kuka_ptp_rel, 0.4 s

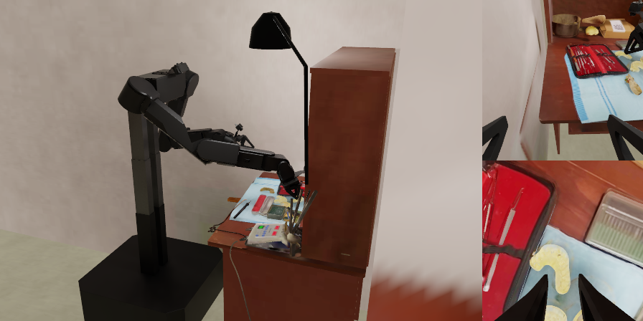R joints -53 -5 35 -29 -24 8 55, 638 -5 31, 36 21 -91, 51 -86 0, 31. L joints -22 -6 3 123 5 1 -31, 333 241 124, 93 3 -35, 2 -100 -2, 100. Camera 1010 -1656 804, -33 88 -34, 93 35 0

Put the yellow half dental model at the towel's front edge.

R: PTP_REL {A1 0.68, A2 0.62, A3 -0.11, A4 -1.00, A5 0.06, A6 0.16, A7 0.10}
R: GRIP(32.0)
L: GRIP(99.3)
